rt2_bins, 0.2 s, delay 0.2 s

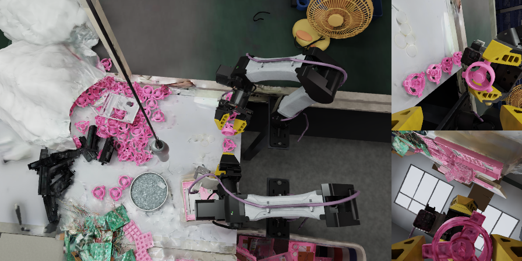R 209 -76 146, 29 92 -28, -87 13 -47, 51. L 220 38 166, 14 -89 -44, -14 -45 88, 62. Camera 295 203 1088, 2 -27 -96, -100 -8 0

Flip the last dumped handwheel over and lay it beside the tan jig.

0 127 130 125 112 110 145 145 128 150 129 149 131 147 84
